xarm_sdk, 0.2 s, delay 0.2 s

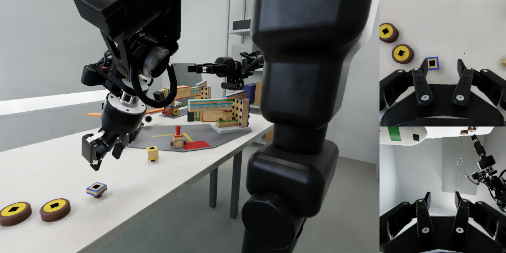R 344 -3 268, 28 96 -4, -96 28 -1, 48. L 288 379 86, 51 9 -86, 20 -98 2, 56. Camera -131 587 296, 62 -73 -29, -77 -64 0
right.set_servo_cartesian([343.5, -2.9, 268.3, -161.5, 87.3, -87.9])
right.set_gripper_position(465)
left.set_servo_cartesian([288.2, 379.1, 85.8, 178.7, -31.1, 12.0])
left.set_gripper_position(544)

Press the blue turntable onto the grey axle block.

right.set_servo_cartesian([343.8, -2.8, 268.8, -160.3, 87.4, -86.7])
right.set_gripper_position(464)
left.set_servo_cartesian([285.4, 394.0, 74.7, 179.4, -30.5, 15.1])
left.set_gripper_position(557)
